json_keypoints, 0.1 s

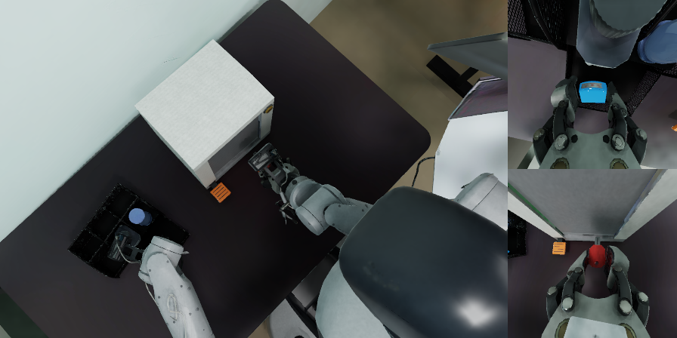R 411 -67 155, 79 -3 -62, -3 -100 1, 30. L 458 314 35, 25 12 -96, 42 -91 -1, 49. Camera 253 126 1334, 14 -13 -98, -70 -71 0
{"right": {"points": [316.6, -63.5, 229.4, 411.6, -42.1, 155.0, 410.2, -91.9, 155.5]}, "left": {"points": [428.4, 299.6, 150.5, 472.3, 283.1, 34.8, 443.5, 345.6, 35.5]}}

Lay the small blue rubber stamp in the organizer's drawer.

{"right": {"points": [318.6, -42.1, 203.2, 409.7, -34.3, 124.9, 409.3, -54.3, 125.0]}, "left": {"points": [428.6, 298.7, 149.6, 463.7, 300.8, 34.0, 452.5, 325.4, 34.2]}}
